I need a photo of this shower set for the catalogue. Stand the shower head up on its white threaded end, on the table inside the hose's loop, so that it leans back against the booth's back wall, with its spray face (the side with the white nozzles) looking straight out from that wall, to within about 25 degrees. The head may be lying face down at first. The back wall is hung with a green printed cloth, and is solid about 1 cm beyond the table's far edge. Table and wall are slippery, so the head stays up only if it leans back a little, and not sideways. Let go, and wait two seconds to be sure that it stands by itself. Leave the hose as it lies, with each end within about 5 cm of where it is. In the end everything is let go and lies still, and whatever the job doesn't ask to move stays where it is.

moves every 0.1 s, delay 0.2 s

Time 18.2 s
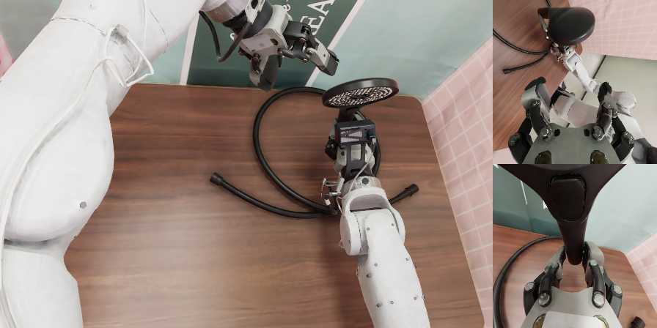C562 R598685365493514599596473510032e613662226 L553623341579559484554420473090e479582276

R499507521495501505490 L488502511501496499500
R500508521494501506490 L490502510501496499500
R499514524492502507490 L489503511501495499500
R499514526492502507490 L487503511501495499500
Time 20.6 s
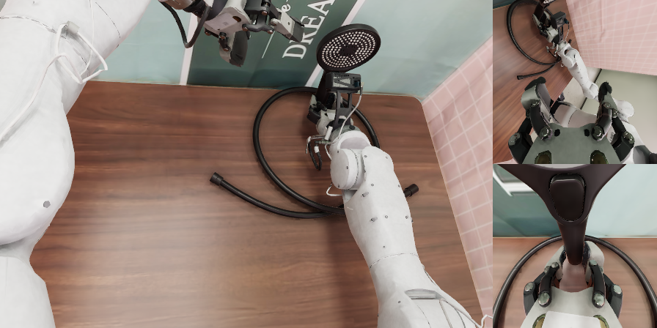C562 R595703388490543590599500511032e606652255 L542623351584555501554419478090e473582275

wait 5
R500504503
R500507505499501500490
R500507505
R499505505499500501490
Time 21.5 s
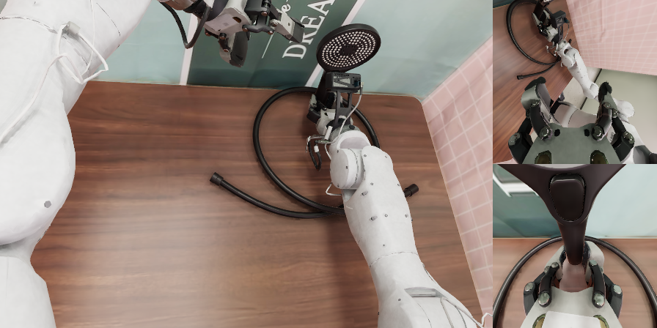C562 R595704389490543590599500510032e606651257 L542623351584555500554419478090e473582275

R498505505
R499506505499500501490
R500506505
R500503503
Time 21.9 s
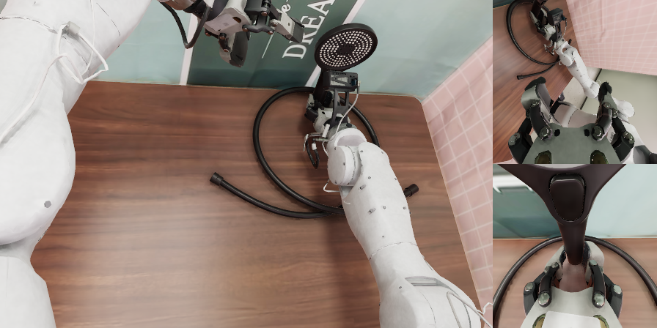C562 R594706391490544589599502510032e606649260 L542623351584555500554419478090e473582275

hold
hold
hold
R500500500499500500521
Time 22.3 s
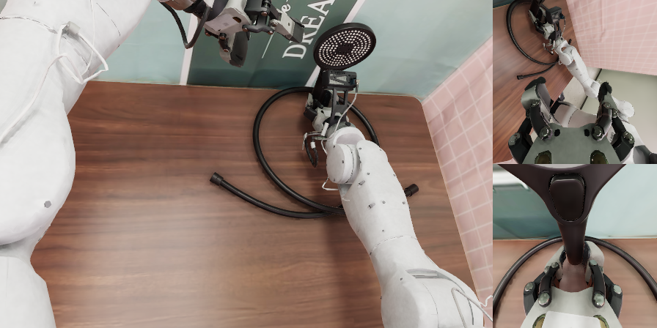C562 R594707391490544589599502510032e606647262 L542623351584555500554419478090e473582275

R500500500499500500521
R500499501500500500518
R500502499
R500503498
R500503499
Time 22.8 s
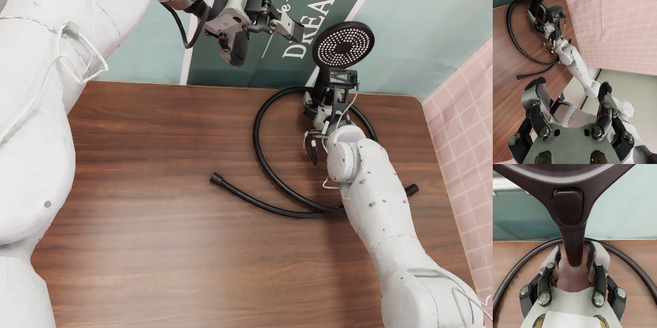C562 R594706392490544589599502510051e606647263 L542623351584555500554419478090e473582275

R500502499
hold
hold
hold
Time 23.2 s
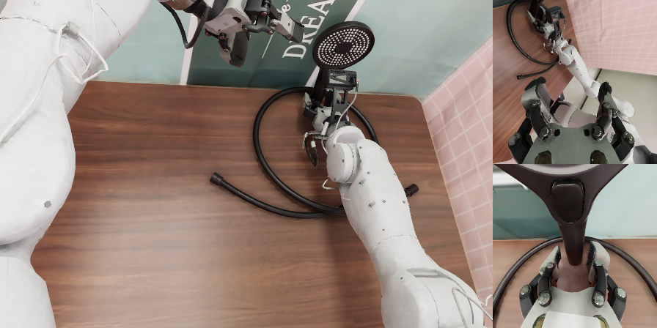C562 R594707392490545589599502510051e606647262 L542623351584555500554419478090e473582275

hold
R501494486500500500540
R502487473500500500540
R501485467501500500540
R499490476500500501538
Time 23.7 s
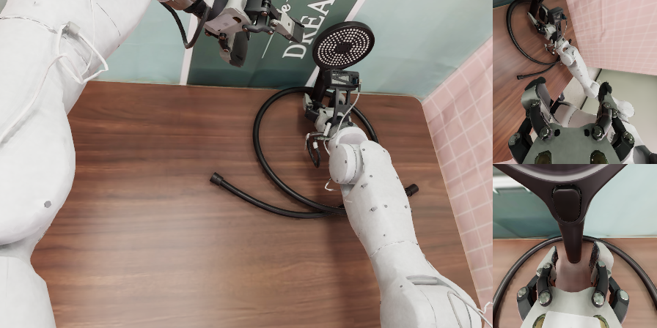C562 R596704387490545589599502510081e607651257 L542623351584555500554419478090e473582275

R500491480500500501526
R500491482500500500513
R500492483
R499494486
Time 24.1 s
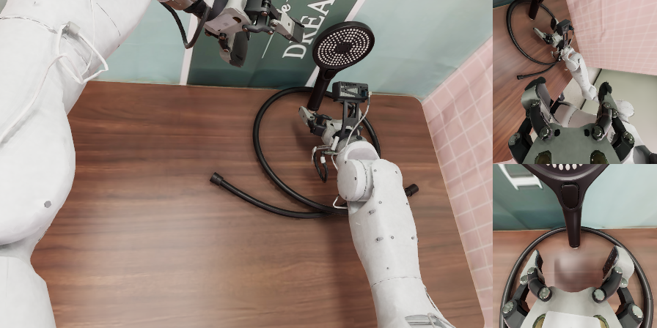C562 R596700378490545589599502510118e607657245 L542623351584555500554419478090e473582275

R499495489
R499496491
R499496493
R499496493
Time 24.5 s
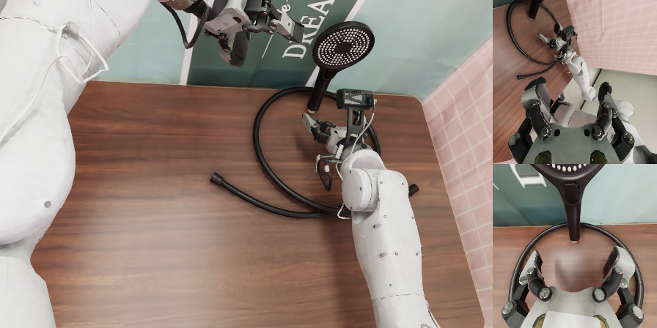C562 R597698374490545589599502510118e607659239 L542623351584555500554419478090e473582275

R498497493
R499497493
R499498495
R499499498
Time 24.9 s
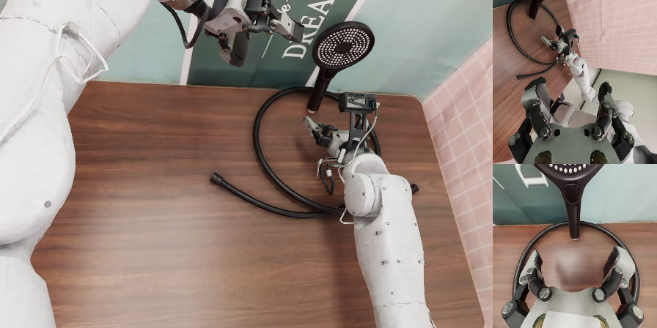C562 R597697371490545589599502510118e607660237 L542623351584555500554419478090e473582275

hold
hold
hold
hold
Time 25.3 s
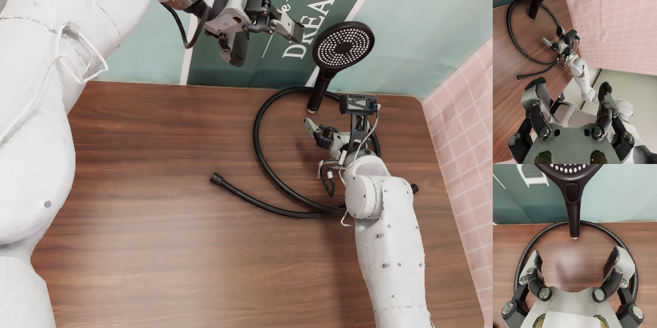C562 R597696371490545589599502510118e607660236 L542623351584555500554419478090e473582275

hold
hold
hold
hold
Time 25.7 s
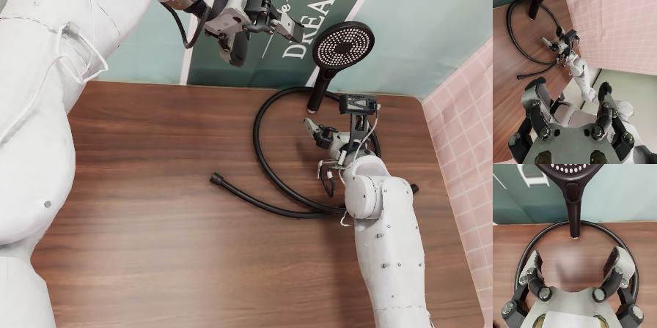C562 R597696370490545589599502510118e607660236 L542623351584555500554419478090e473582275

hold
hold
hold
hold
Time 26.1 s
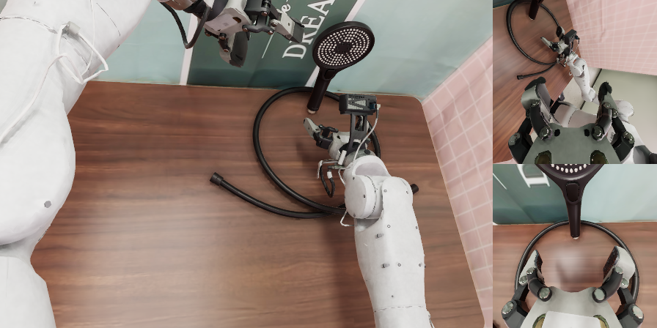C562 R597696370490545589599502510118e607660236 L542623351583555500554419478090e473582275

hold
hold
hold
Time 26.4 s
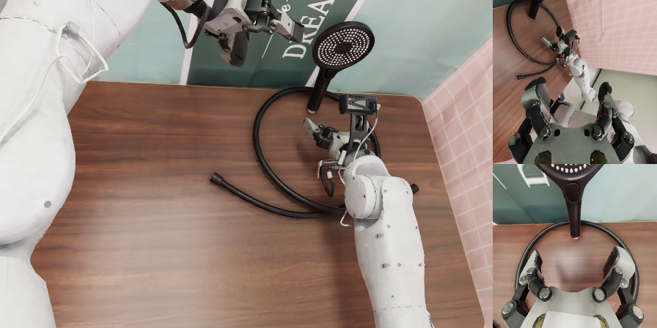C562 R597696370490545589599502510118e607660236 L542623351583555500554419478090e473582275

hold
hold
hold
hold
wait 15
done
